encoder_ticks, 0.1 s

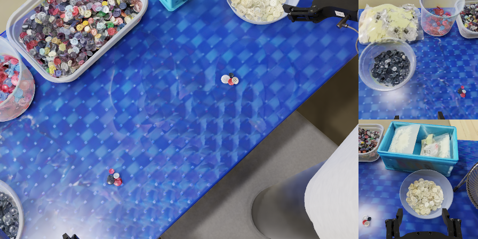R joints -47 4 7 -104 5 8 5, 260 -270 151, 76 0 -65, -1 -100 -1, 70. L joints 31 1 -29 -106 20 36 -43, 264 371 157, 52 -5 -85, -10 -99 0, 70. Camera 140 196 953, 15 -17 -97, -73 -68 0
1517,2091,2129,868,2104,2134,2103,70,2404,2059,1722,847,2276,2453,1558,70

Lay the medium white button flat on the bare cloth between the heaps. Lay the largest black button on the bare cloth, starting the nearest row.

1552,2014,2046,834,2092,2271,1959,70,2372,1982,1806,821,2261,2589,1727,70
